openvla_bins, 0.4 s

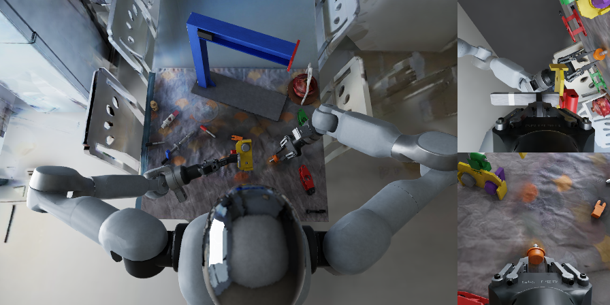R 201 19 1246, -45 44 78, -38 -88 28, 27. L 16 23 1074, 94 -32 -8, 1 -20 98, 10. Camera 1217, -1 -31 -95

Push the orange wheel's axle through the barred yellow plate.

127 120 104 129 128 128 0 128 128 128 128 128 128 0
